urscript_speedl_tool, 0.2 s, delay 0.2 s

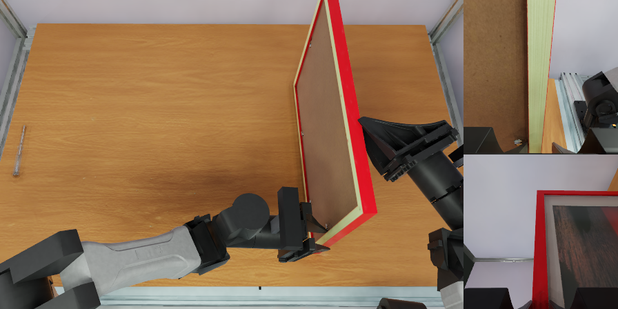R 210 514 272, -49 0 87, 1 100 0, 18. L 178 705 136, 98 18 0, 1 -3 -100, 30. Camera 843, 1 92 40, 100 -2 0

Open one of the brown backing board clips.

speedl(in_tool([0.001, 0.000, 0.000, 0.00, 0.00, 0.00]), a=5) # right
rq_move(255) # right
speedl(in_tool([-0.003, 0.000, 0.001, 0.00, 0.00, 0.00]), a=5) # left
rq_move(151) # left
